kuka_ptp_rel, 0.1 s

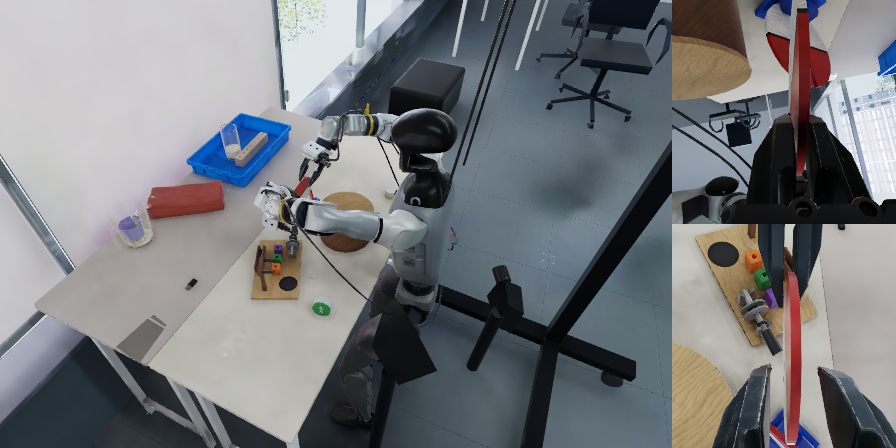R joints -84 -59 52 -2 43 45 56, 333 -39 197, 24 64 -73, 97 -12 21, 26. L joints -113 51 -126 26 92 20 59, 344 24 179, 2 -80 -60, 98 -12 19, 5. Camera -102 813 966, 26 -66 -70, -93 -38 1

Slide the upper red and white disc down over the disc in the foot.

R: PTP_REL {A1 0.07, A2 -0.11, A3 -0.03, A4 -0.08, A5 0.01, A6 -0.05, A7 -0.01}
R: GRIP(25.7)
L: GRIP(0.0)
